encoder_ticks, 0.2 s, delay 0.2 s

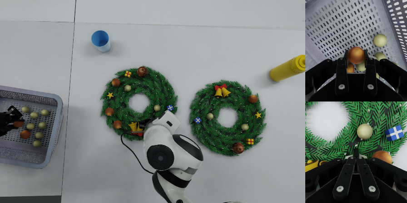R joints 49 15 -10 -126 -24 156 57, 486 -14 32, 35 4 -94, 8 -100 -2, 0. L joints 7 -7 5 -140 -1 134 -37, 454 530 74, 1 -2 -100, 79 -61 2, 34. Camera 435 1 867, 15 -1 -99, 2 -100 1
2604,2213,1935,617,1779,3824,2702,0,2127,1965,2102,453,2035,3572,1631,34

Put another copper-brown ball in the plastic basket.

2602,2227,1932,614,1778,3829,2705,0,2125,1983,2096,457,2058,3584,1622,42
